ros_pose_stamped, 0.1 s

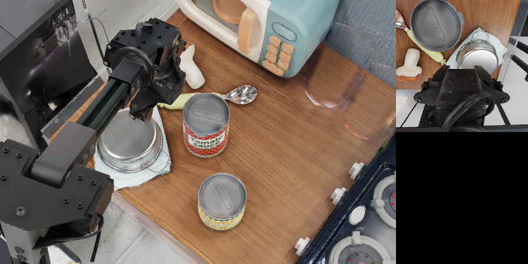R 299 130 94, -9 7 -99, -99 -11 8, 39. Camera 39 -178 852, 32 28 -91, 65 -76 0
pose: {position: {x: 0.2991, y: 0.1296, z: 0.0943}, orientation: {x: 0.741, y: -0.669, z: -0.057, w: 0.002}}
gripper: {position: 0.0392}

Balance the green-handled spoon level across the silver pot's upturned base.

pose: {position: {x: 0.3151, y: 0.1451, z: 0.0802}, orientation: {x: 0.851, y: -0.521, z: 0.053, w: 0.030}}
gripper: {position: 0.0372}
